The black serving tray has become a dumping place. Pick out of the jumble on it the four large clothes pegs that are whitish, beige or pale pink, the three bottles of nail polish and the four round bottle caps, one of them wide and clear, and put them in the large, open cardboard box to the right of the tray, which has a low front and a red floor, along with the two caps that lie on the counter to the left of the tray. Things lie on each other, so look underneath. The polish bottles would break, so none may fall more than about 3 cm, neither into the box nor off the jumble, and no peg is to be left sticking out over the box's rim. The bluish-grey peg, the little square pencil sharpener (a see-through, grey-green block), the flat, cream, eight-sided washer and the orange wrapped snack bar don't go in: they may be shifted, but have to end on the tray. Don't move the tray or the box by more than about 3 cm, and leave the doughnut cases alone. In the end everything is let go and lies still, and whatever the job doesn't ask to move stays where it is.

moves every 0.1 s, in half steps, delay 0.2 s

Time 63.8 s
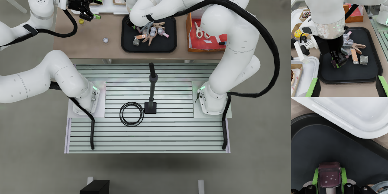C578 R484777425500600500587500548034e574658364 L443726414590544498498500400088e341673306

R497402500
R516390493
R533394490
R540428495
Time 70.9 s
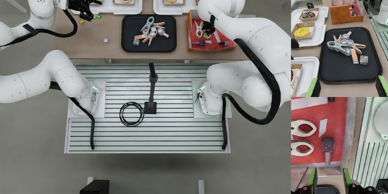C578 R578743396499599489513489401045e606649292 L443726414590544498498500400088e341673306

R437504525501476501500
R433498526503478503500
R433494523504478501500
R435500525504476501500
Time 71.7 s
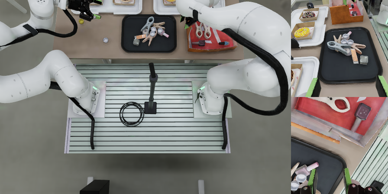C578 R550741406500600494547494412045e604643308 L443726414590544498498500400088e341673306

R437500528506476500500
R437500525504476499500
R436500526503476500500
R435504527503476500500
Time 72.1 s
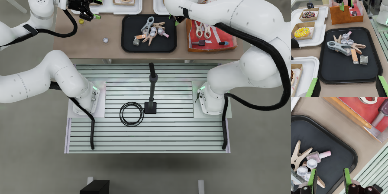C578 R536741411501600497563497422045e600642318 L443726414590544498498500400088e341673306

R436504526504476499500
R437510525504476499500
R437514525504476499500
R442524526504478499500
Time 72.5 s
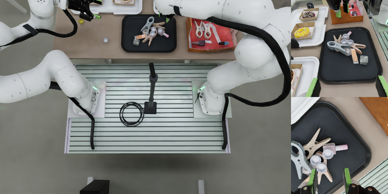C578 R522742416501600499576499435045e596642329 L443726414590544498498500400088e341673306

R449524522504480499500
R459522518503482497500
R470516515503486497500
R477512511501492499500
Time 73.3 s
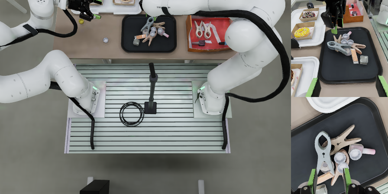C578 R507750421501600503589500454045e589645343 L443726414590544498498500400088e341673306

R489508506501496499500
R490508504501494499500
R489508506
R493506507
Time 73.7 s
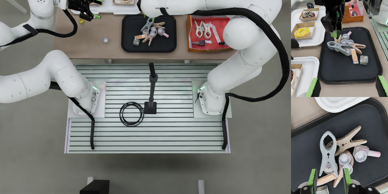C578 R504752422502600504590500457045e588645346 L443726414590544498498500400088e341673306

R497504503
hold
hold
hold
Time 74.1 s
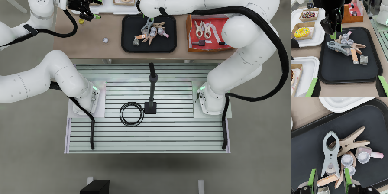C578 R503753423502600503591500458045e587646348 L443726414590544498498500400088e341673306

R510522519501502499506
R519544534501504499506
R519552540500504500505
R510546521
R501534504
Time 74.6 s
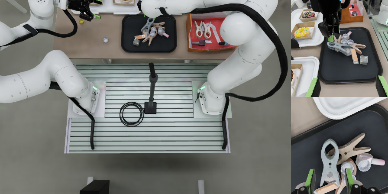C578 R506760428502600504590499456052e587647351 L443726414590544498498500400088e341673306

R500534500
R501532504
R501524504
R501518501
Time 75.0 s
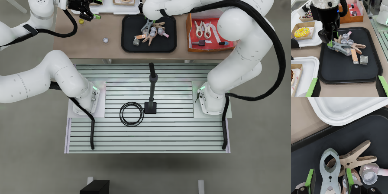C578 R507767429502600504590500456052e586649354 L443726414590544498498500400088e341673306

R500516500
R500516503
R500512503
R500512503
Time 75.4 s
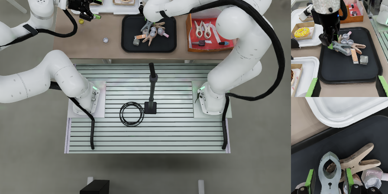C578 R506770429502600504590500456052e585650356 L443726414590544498498500400088e341673306

R501514501
R501512501
R501504501
hold
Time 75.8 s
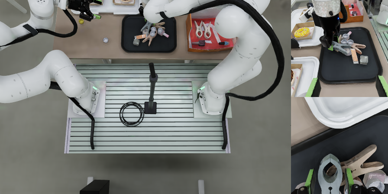C578 R507773429502600504590500456052e584650357 L443726414590544498498500400088e341673306

hold
hold
R501500501500500500460
R501498501500500500460
R500498500500500500460
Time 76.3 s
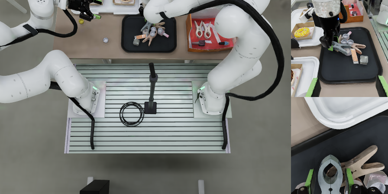C578 R507772429502600504590500456049e584650357 L443726414590544498498500400088e341673306

R500498500500500500460
R500500500500500500461
R500500500500500500461
R496482501500500500461
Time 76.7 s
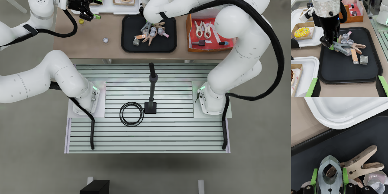C578 R507772429502600504590500456039e584650357 L443726414590544498498500400088e341673306

R493462504
R494454503
R499462499
R500486497
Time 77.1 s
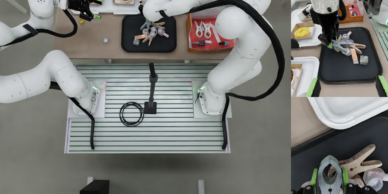C578 R506766430502600504590500456039e585650356 L443726414590544498498500400088e341673306

hold
hold
hold
hold
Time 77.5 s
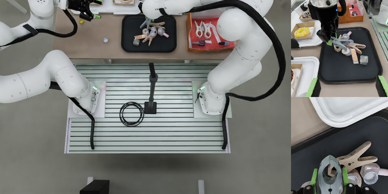C578 R506764429502600504590500456039e584650355 L443726414590544498498500400088e341673306

hold
R469500502499500501490
R439500504497500503490
R422500503496500501490
R432510505496500499490
R442516506
R450522506497500500490
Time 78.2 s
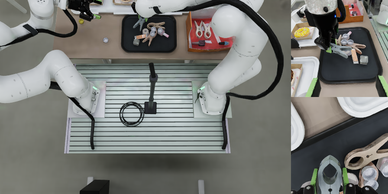C578 R492765430500600501590500456039e580654361 L443726414590544498498500400088e341673306

R466514505
R486516505
R496522501
R499526501
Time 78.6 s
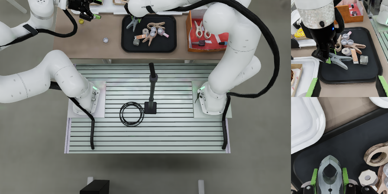C578 R484769430500600500590500456039e575659366 L443726414590544498498500400088e341673306

R499522501
R499514501
R499514501
R499516501
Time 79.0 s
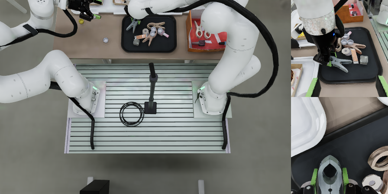C578 R484773430500600500590500456039e574660368 L443726414590544498498500400088e341673306

R500516503
R499512501
R499506501
hold
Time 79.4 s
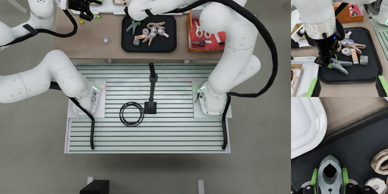C578 R484776430500600500590500456039e573661368 L443726414590544498498500400088e341673306

hold
hold
R501498501500500500514
R501498501500500500511
R500498500500500500511
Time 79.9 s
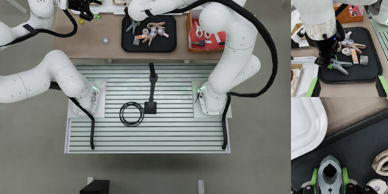C578 R484776431500600500590500456039e573661368 L443726414590544498498500400088e341673306

R501498499500500500506
R501450499
R503404500
R519382482499496499500
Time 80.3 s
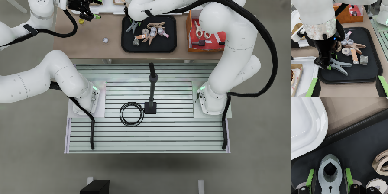C578 R484774431500600500590500456050e574659366 L443726414590544498498500400088e341673306

R534400466499490499500
R547454457499486501500
R556486454499486501500
R556504451499486501500
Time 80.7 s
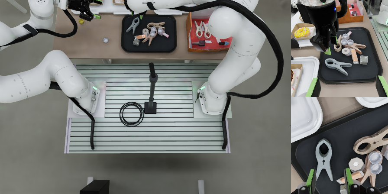C578 R489752426501600500592500462050e580652356 L443726414590544498498500400088e341673306

R550502454501486501500
R546496458501486501500
R540502464500488500500
R533502474499492501500
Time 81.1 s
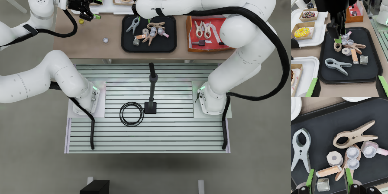C578 R500753416501600500596500472050e587646346 L443726414590544498498500400088e341673306

R519502485
R516500487500496500500
R514502486500494500500
R516500485
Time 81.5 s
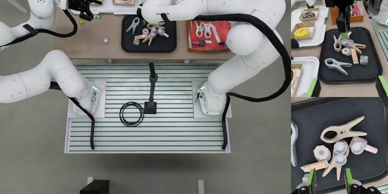C578 R505753412500600500597500476050e590644339 L443726414590544498498500400088e341673306

R513500487501496501500
R511502492
R511502492500496500500
R511500492
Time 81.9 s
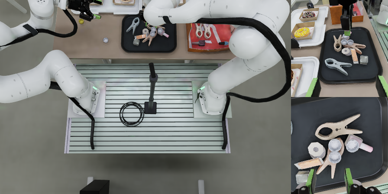C578 R508753410500600500598500479050e592643336 L443726414590544498498500400088e341673306

R510500490
R506502494
hold
hold
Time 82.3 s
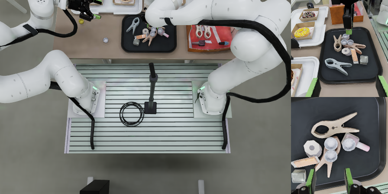C578 R510753408500600500598500480050e593642334 L443726414590544498498500400088e341673306

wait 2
R499530499500498500492
R500556500500498500492
R500566500500500500494
R500544503
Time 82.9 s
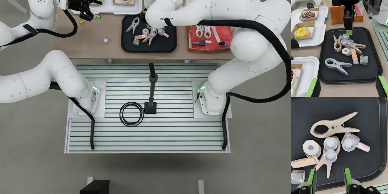C578 R510758408500600500598500481041e592643336 L443726414590544498498500400088e341673306

R500528503
R501526501
R501526501
R501520501
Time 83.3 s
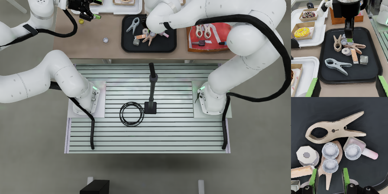C578 R510767408500600499598500481041e590644340 L443726414590544498498500400088e341673306

R501514501
R500516500
R499516501
R499514501
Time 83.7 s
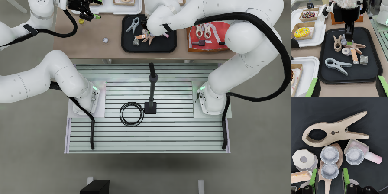C578 R510770408500600500598500481041e589644342 L443726414590544498498500400088e341673306

R500512503
R501506501
hold
hold
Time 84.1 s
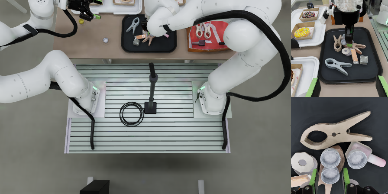C578 R510773408500600500598500481041e588645344 L443726414590544498498500400088e341673306

hold
R500498500500500500460
R500498500500500500460
R500498500500500500461
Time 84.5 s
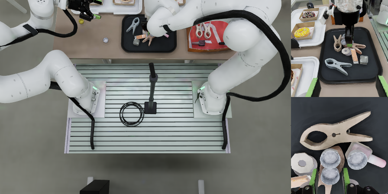C578 R510773408500600500598500481039e588645344 L443726414590544498498500400088e341673306

R500500500500500500469
R501500499500500500469
R501500499500500500469
R500480497
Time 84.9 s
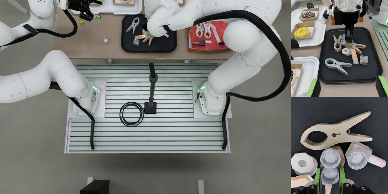C578 R510772408500600500598500481030e589645342 L443726414590544498498500400088e341673306

R500460497
R504422496
R510400496
R534396498
R554408498
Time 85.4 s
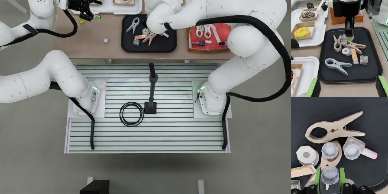C578 R511758408500600501598500480030e592643335 L443726414590544498498500400088e341673306

R538454499
R510490499
R493512499
R497506503
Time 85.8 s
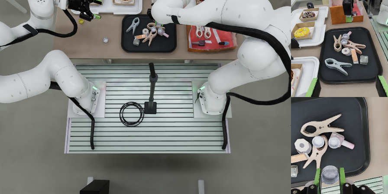C578 R518746407500600500598500481030e598641326 L443726414590544498498500400088e341673306

hold
hold
hold
hold
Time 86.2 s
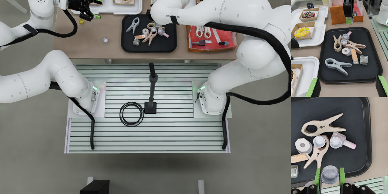C578 R517746407500600500598500481030e598641326 L443726414590544498498500400088e341673306

hold
R516490502500482500490
R531480503500466503490
R542472503500462506490
R541474499500462506490
R537480498500462503490
R537480500500462503490
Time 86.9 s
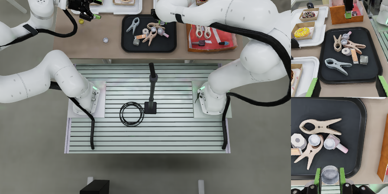C578 R525742409498600500600502508030e602641321 L443726414590544498498500400088e341673306

R540480500499464504490
R541482499500464506490
R541486499501462504490
R538488499501462504490
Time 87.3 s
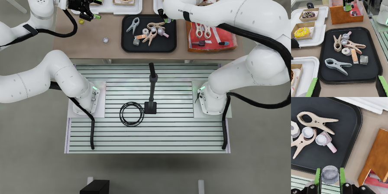C578 R533738409496600500593503535030e607642316 L443726414590544498498500400088e341673306

R540490500501462504490
R544490502501462504490
R545494501501462504490
R542496501501462504490
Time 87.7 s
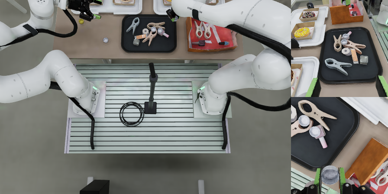C578 R542736410494600500579505561030e612642312 L443726414590544498498500400088e341673306

R542498501501462504490
R544498502503462503490
R545498501503462503490
R542500501503462506490
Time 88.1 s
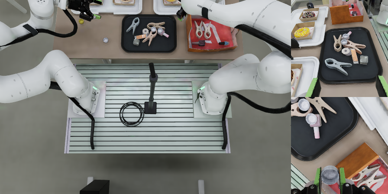C578 R551735411492600500559505581030e617644309 L443726414590544498498500400088e341673306

R544502502503462506490
R544502502504462504490
R544508502504462504490
R542512501504462504490
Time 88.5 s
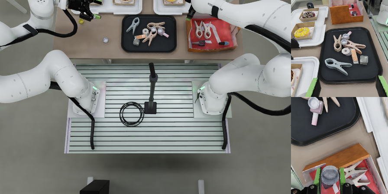C578 R561735412490599500533503594030e623645306 L443726414590544498498500400088e341673306

R544526502504462504490
R542538503504462504490
R530558502503474503490
R516566502503486503490
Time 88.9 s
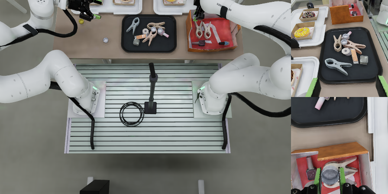C578 R570740412488599500505501600030e627646306 L443726414590544498498500400088e341673306

R506570500501490501490
R503570503500494503490
R500570503
R496566501
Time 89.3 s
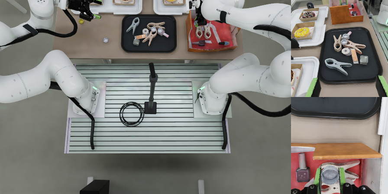C578 R574754412487599499497500600030e626645309 L443726414590544498498500400088e341673306

R496542501
R497530503
R496528499
R496536499
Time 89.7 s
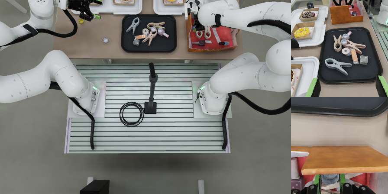C578 R573764412487599499497500600030e623644316 L443726414590544498498500400088e341673306

R496528501
R497520503
R497516500
R497516500
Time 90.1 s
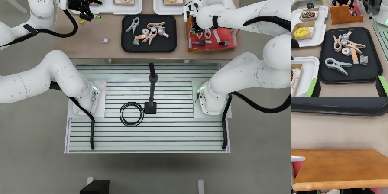C578 R573770412487599499497500600030e621643319 L443726414590544498498500400088e341673306

R497514500
R497516500
R497516500
R497510500
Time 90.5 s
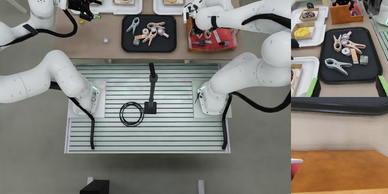C578 R573773412487599499497500600030e620642321 L443726414590544498498500400088e341673306

hold
hold
hold
hold
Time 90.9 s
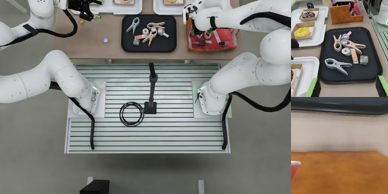C578 R573774412486599499497500600030e619642323 L443726414590544498498500400088e341673306

hold
hold
R500498500500500500514
R500498500500500500511
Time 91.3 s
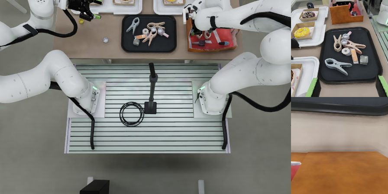C578 R573774412486599499497500600030e620642323 L443726414590544498498500400088e341673306

R500498500500500500511
R501498499500500500506
R501452499
R500404500
